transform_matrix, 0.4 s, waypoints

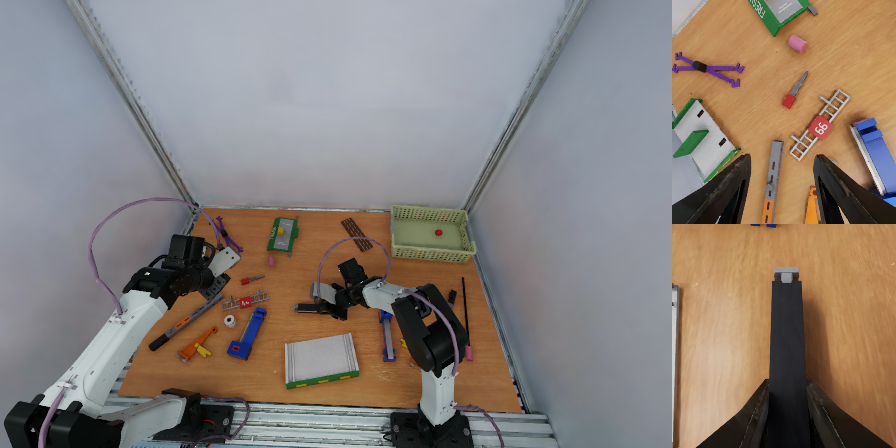R 304 -6 25, -2 70 -72, 100 -2 -5, 20. L 318 270 202, 53 -5 -84, -56 -77 -31, 43. Camera -51 -64 895, 63 2 -77, 3 -100 0
right matrix: 0.048 0.999 -0.021 0.304 0.717 -0.020 0.697 -0.006 0.695 -0.048 -0.717 0.025; gripper: 0.020
left matrix: 0.634 -0.559 0.535 0.318 -0.635 -0.770 -0.052 0.270 0.441 -0.307 -0.843 0.202; gripper: 0.043

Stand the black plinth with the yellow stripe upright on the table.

right matrix: 0.011 1.000 0.000 0.309 0.706 -0.008 0.708 -0.002 0.708 -0.008 -0.706 0.027; gripper: 0.000
left matrix: 0.853 -0.427 0.300 0.287 -0.403 -0.904 -0.144 0.290 0.333 0.002 -0.943 0.200; gripper: 0.044
